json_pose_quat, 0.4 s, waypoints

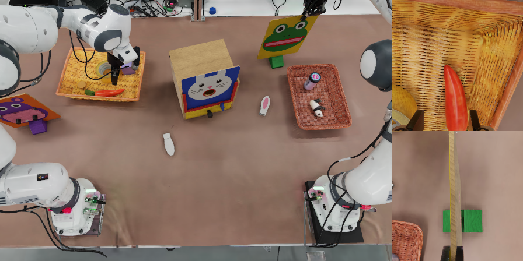R 701 -437 275, -10 27 -96, 98 21 -4, 6. L 516 402 108, -19 32 -93, -98 -8 18, 47. Camera -98 23 1034, 35 0 -94, -1 -100 -1
{"right": {"position": [0.701, -0.437, 0.275], "rotation": [0.124, -0.626, -0.767, -0.075], "gripper": 0.006}, "left": {"position": [0.516, 0.402, 0.108], "rotation": [0.050, -0.710, 0.678, 0.183], "gripper": 0.047}}

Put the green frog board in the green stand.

{"right": {"position": [0.702, -0.436, 0.277], "rotation": [0.121, -0.628, -0.765, -0.077], "gripper": 0.000}}
